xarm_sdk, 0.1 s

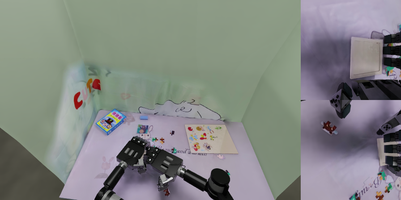R 287 -42 52, -19 -8 -98, -94 -28 20, 114, tips -111 -40 144, -161 -174 131, -135 -193 126, -109 -213 118. L 375 45 26, -18 -3 -98, 96 20 -19, 114, tips -112 43 143, -159 172 129, -133 193 129, -107 213 120. Base. Camera 44 0 885, 71 0 -71, 0 -100 1
right.set_servo_cartesian([287.4, -42.0, 51.9, 168.5, -1.2, -73.0])
right.set_gripper_position(850)
right.move_thumb(-111.2, -40.1, 144.3)
right.move_index(-161.3, -173.6, 130.7)
right.move_middle(-134.9, -193.0, 125.7)
right.move_ring(-108.9, -212.9, 118.3)
left.set_servo_cartesian([374.8, 44.9, 25.8, -169.3, -0.5, 101.4])
left.set_gripper_position(850)
left.move_thumb(-112.0, 42.6, 143.5)
left.move_index(-158.9, 171.7, 128.7)
left.move_middle(-133.4, 193.3, 128.6)
left.move_ring(-107.4, 212.7, 120.4)
base.move(0.0, 0.0, 0.0)

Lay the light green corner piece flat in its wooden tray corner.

right.set_servo_cartesian([287.4, -42.0, 51.9, 168.6, -1.2, -73.1])
right.move_thumb(-111.7, -40.4, 144.2)
right.move_index(-161.6, -173.9, 130.5)
right.move_middle(-134.7, -192.6, 125.1)
right.move_ring(-108.8, -212.6, 117.9)
left.set_servo_cartesian([375.3, 44.6, 24.0, -169.3, -0.6, 101.4])
left.set_gripper_position(846)
left.move_thumb(-112.0, 42.7, 143.5)
left.move_middle(-133.0, 192.6, 128.0)
base.move(-0.2, -0.2, 0.0)
